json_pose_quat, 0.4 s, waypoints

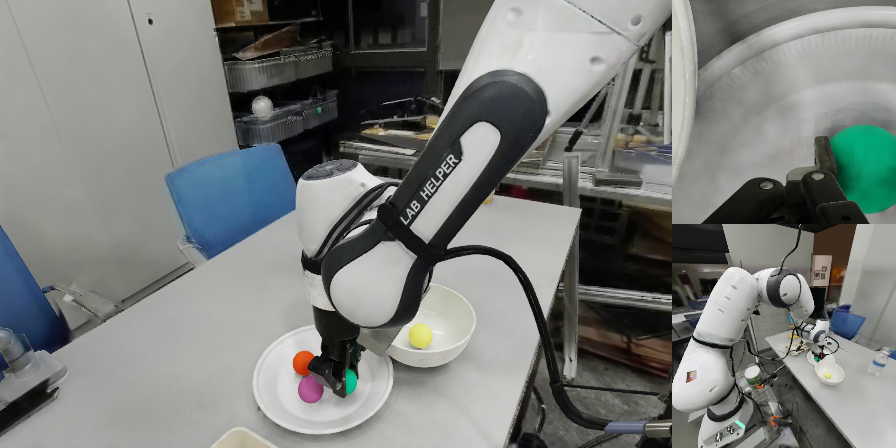R 619 51 26, 0 0 -100, 0 100 0, 33. Camera 361 412 519, 51 -73 -45, -84 -55 -7
{"arm": {"position": [0.619, 0.051, 0.026], "rotation": [0.000, 0.002, 1.000, -0.001], "gripper": 0.033}}

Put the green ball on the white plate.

{"arm": {"rotation": [-0.001, 0.003, 1.000, 0.000], "gripper": 0.051}}
